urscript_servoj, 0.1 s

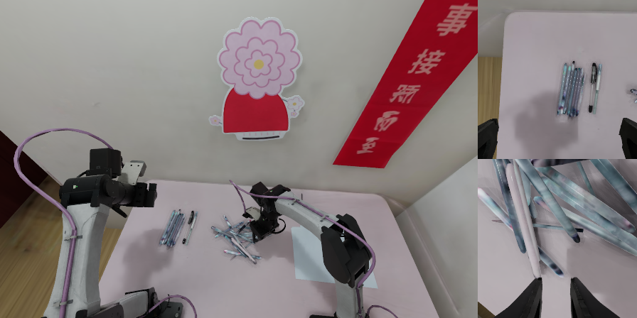R joints 38 120 91 -66 -20 -3, 259 -31 77, -27 22 -94, 61 -71 -34, 20. L joints 14 74 90 -78 5 10, 276 361 312, 48 3 -88, 4 -100 -1, 90. Camera -45 42 896, 65 3 -76, 7 -100 3
servoj([0.6701, 2.0877, 1.5887, -1.1472, -0.3449, -0.0593]) # right
rq_move(198) # right
servoj([0.2384, 1.2904, 1.5768, -1.3601, 0.0897, 0.1800]) # left
rq_move(0) # left

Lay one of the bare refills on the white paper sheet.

servoj([0.6980, 2.1307, 1.6452, -1.1311, -0.3881, -0.0621]) # right
rq_move(196) # right
